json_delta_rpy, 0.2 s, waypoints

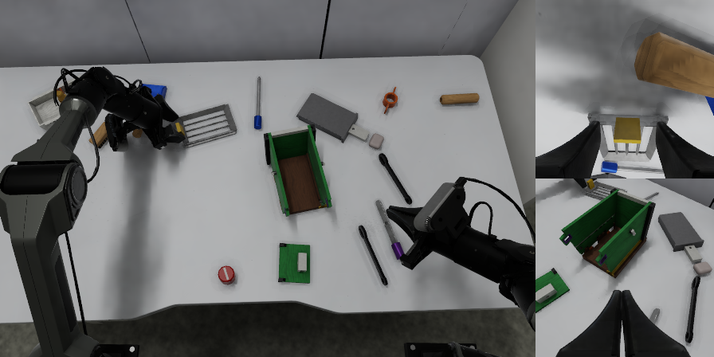R 247 -212 153, 58 62 -53, 73 -68 0, 0. L 491 209 30, 15 -47 -87, 95 32 -1, 50. Camera 9 2 853, 40 0 -92, -1 -100 -1

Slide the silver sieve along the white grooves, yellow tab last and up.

{"right": {"position": {"x": -0.3, "y": 0.9, "z": 0.0}, "rotation": {"roll": 0.0, "pitch": 0.3, "yaw": 0.0}}, "left": {"position": {"x": 2.1, "y": -7.9, "z": -3.5}, "rotation": {"roll": 0.0, "pitch": -0.7, "yaw": -1.1}}}
